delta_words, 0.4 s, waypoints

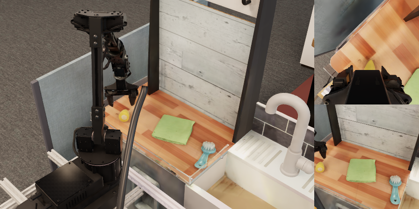R -104 725 974, -1 100 9, 100 1 7, 49. Camera 778, 0 60 80, 100 0 0

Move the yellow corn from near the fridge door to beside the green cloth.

R right 6 down 36 near 14 tipnear 6 cw 5 tipright 1
